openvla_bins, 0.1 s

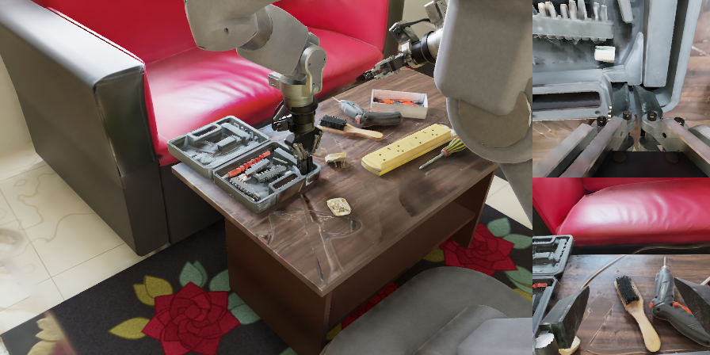R 249 -255 1210, -60 14 79, 67 -45 59, 88. L 93 -3 1168, 8 84 53, 78 -38 49, 8. Camera 705, 0 -80 -59

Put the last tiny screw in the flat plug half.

128 128 128 128 128 128 255 129 125 125 128 128 128 9
